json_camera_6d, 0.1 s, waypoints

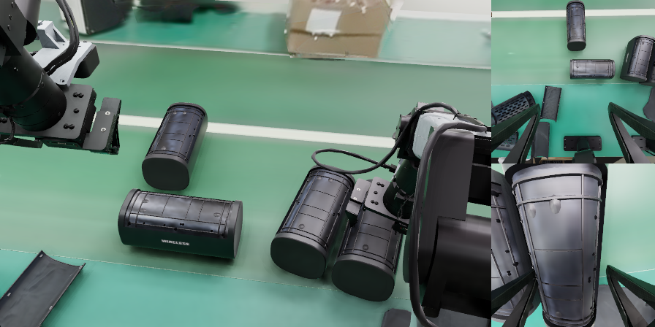R 230 115 751, -9 62 78, 90 38 -20, 98. L -215 -27 561, 6 37 93, 99 9 -10, 98. Camera 647, 0 -76 -64
{"right": {"position": [0.230, 0.115, 0.751], "rotation": [0.418, -0.684, 0.597, 0.904, 0.377, -0.201], "gripper": 0.098}, "left": {"position": [-0.215, -0.027, 0.561], "rotation": [0.124, -0.925, 0.358, 0.991, 0.094, -0.100], "gripper": 0.098}}

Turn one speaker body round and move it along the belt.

{"right": {"position": [0.231, 0.104, 0.753], "rotation": [0.409, -0.706, 0.578, 0.909, 0.371, -0.189], "gripper": 0.098}, "left": {"position": [-0.215, -0.028, 0.561], "rotation": [0.124, -0.925, 0.358, 0.991, 0.094, -0.100], "gripper": 0.098}}
